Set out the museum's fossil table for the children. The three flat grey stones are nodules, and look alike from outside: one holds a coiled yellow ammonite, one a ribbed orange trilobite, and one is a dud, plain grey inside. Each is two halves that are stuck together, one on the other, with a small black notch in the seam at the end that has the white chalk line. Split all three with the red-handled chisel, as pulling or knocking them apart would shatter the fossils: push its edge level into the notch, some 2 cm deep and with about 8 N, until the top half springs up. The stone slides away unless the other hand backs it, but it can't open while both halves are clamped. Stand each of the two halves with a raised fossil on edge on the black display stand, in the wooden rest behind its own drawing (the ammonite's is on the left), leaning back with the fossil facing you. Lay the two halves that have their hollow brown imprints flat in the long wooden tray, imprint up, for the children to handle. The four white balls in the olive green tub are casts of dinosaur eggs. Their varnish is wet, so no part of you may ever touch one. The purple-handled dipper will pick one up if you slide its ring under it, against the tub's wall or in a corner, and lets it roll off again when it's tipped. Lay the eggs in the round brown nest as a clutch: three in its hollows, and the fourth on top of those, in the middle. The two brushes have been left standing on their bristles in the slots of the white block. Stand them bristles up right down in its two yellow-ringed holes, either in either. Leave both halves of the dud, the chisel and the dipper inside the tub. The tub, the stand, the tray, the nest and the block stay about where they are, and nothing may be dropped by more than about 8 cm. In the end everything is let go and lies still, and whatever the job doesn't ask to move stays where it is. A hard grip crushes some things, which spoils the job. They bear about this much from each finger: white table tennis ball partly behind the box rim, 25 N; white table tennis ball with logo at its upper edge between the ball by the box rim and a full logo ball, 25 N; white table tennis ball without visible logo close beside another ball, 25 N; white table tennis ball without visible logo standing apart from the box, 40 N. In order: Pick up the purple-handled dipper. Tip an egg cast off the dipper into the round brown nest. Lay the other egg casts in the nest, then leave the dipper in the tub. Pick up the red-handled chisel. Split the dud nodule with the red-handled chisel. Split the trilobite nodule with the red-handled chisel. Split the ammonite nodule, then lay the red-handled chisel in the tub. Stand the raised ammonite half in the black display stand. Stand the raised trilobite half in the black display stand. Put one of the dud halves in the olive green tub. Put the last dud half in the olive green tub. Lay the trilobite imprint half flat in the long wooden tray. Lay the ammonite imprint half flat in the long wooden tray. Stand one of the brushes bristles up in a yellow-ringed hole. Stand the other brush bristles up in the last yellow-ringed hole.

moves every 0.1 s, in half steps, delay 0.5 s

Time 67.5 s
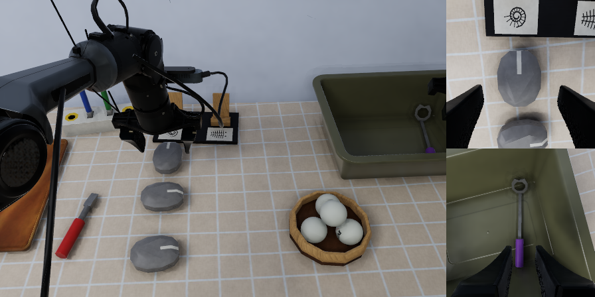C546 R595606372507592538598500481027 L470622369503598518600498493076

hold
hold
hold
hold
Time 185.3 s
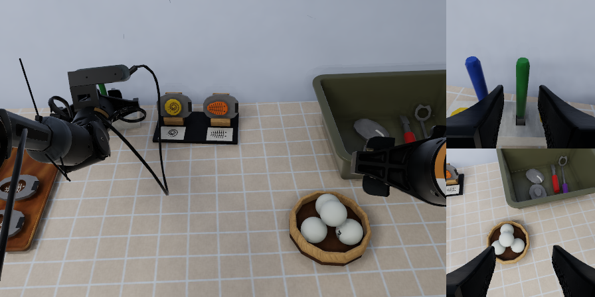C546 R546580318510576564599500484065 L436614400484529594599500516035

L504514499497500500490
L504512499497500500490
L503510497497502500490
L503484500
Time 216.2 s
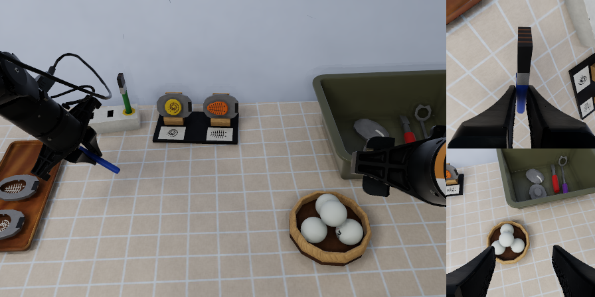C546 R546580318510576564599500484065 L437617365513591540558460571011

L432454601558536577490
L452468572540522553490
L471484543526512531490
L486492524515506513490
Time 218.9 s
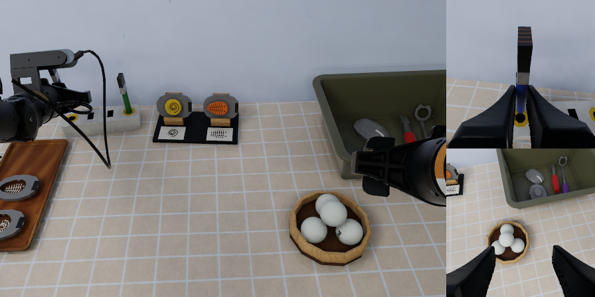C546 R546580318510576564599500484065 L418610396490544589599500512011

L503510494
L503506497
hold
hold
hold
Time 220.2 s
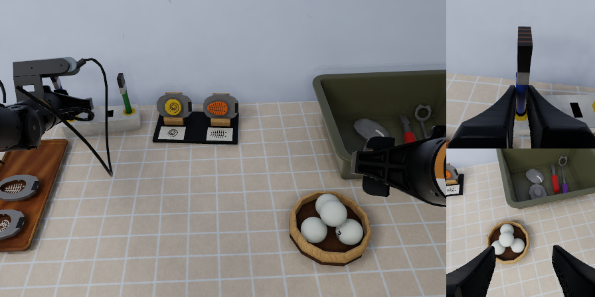C546 R546580318510576564599500484065 L418614395489545589599500512011

L503506500
L501504499
hold
hold
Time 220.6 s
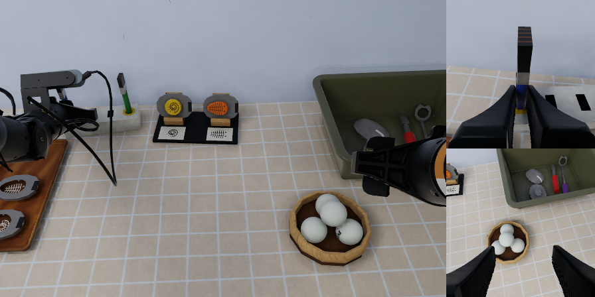C546 R546580318510576564599500484065 L418619395489545589599501512011

hold
hold
hold
hold
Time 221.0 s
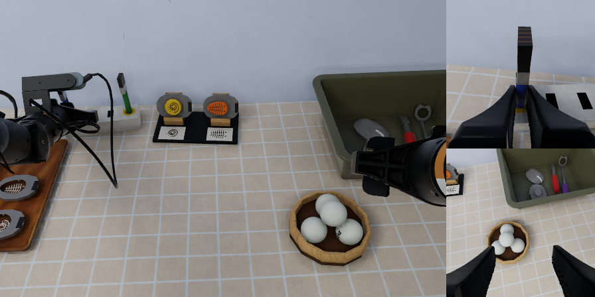C546 R546580318510576564599500484065 L418620395489545589599501512011

hold
hold
L501502501499500499526
L501502501499500499526
L500502500500500500519
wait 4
L503486470
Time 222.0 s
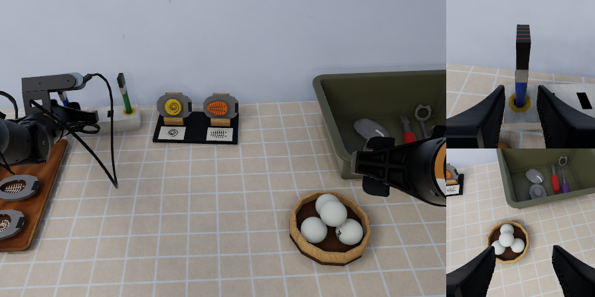C546 R546580318510576564599500484065 L418620395489545589599500512035

L507470439
L508464441
L506456459
L510448464494502511500
L516440458479504522500
L520434451471510522500
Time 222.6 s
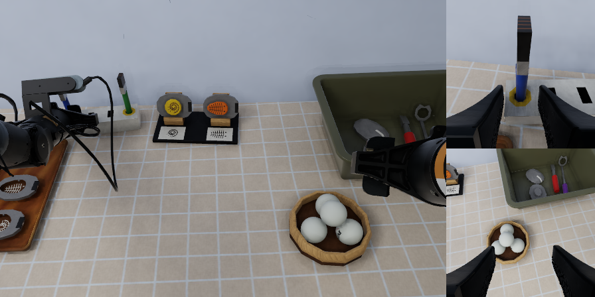C546 R546580318510576564599500484065 L419621390489547587599500512035

L522436447468514516500
L522440444473522503500
L526438446476530495500
L523442451486532488500
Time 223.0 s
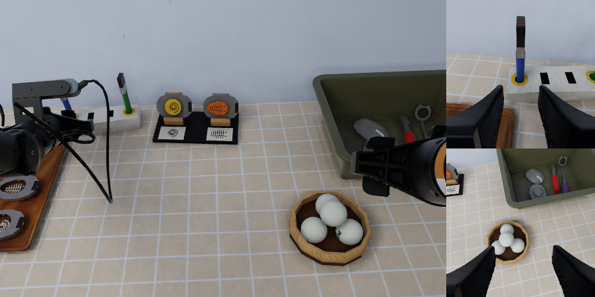C546 R546580318510576564599500484065 L420614383487549586599506511035

L517450468496528487500
L520446468503530483500
L521452467508528482500
L521452464511530482500
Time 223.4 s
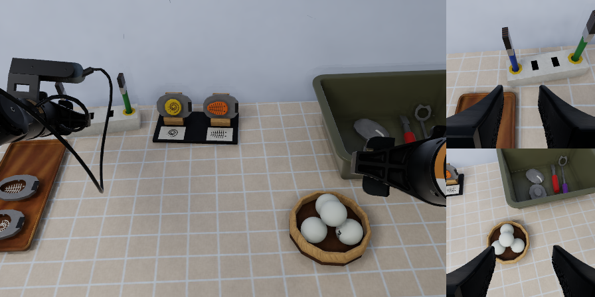C546 R546580318510576564599500484065 L425605374493563577599513498035

L519462474510524485500
L515468481510516488500
L509478489507508490500
L506484495505504493500
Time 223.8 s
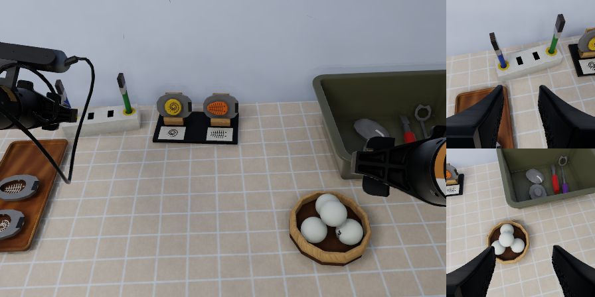C546 R546580318510576564599500484065 L427597369509564576598506482035

L504486496503502494500
L503486497
L503488497
L503488497
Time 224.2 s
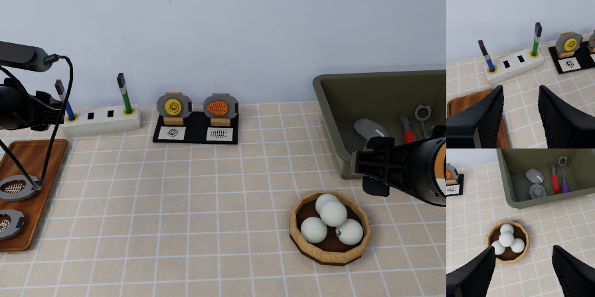C546 R546580318510576564599500484065 L429594365521560577596502473035

L501490499
L501494499
hold
hold
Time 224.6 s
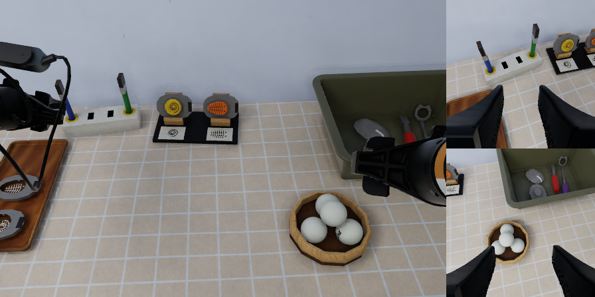C546 R546580318510576564599500484065 L429593365522560577596501472035

hold
hold
hold
hold
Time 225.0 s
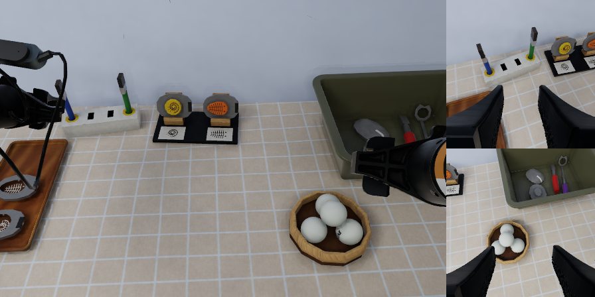C546 R546580318510576564599500484065 L429592365523559578596500472035

hold
hold
hold
hold
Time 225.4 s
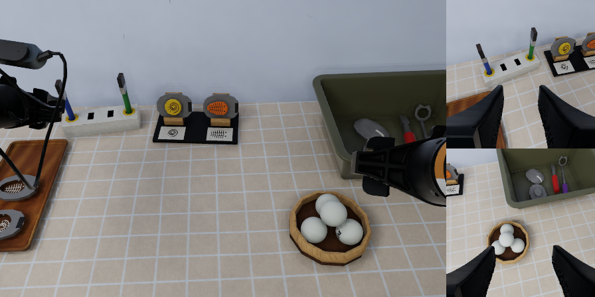C546 R546580318510576564599500484065 L429592365523559578596500472035

hold
hold
hold
hold
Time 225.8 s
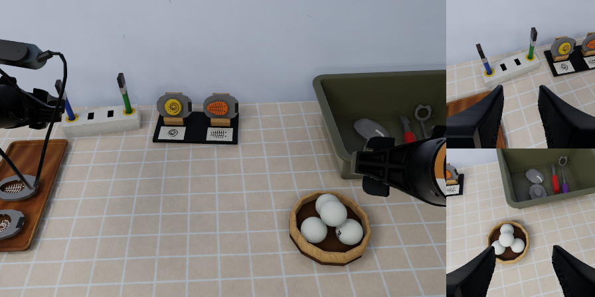C546 R546580318510576564599500484065 L429592365523559578596500472035

done
